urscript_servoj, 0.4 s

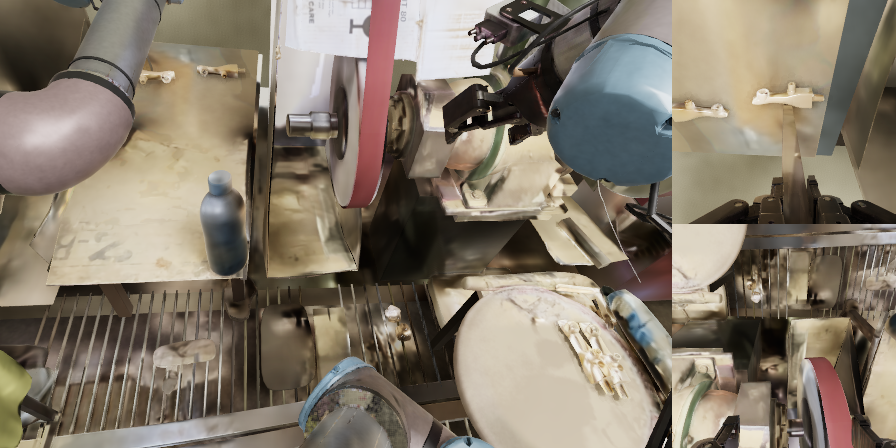R joints 46 -127 112 -95 -70 -41, 373 -279 424, 48 2 -88, -2 100 1, 88. L joints 86 -28 22 -122 -85 -5, 1017 317 273, 63 4 -78, -6 100 0, 21. Camera -6 5 722, 60 -20 -77, -12 -98 15
servoj([0.7985, -2.2166, 1.9475, -1.6516, -1.2219, -0.7110]) # right
rq_move(0) # right
servoj([1.5008, -0.4875, 0.3847, -2.1348, -1.4849, -0.0892]) # left
rq_move(193) # left

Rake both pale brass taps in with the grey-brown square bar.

servoj([1.5175, -0.5269, 0.3861, -2.0138, -1.5038, -0.0821]) # left
rq_move(255) # left
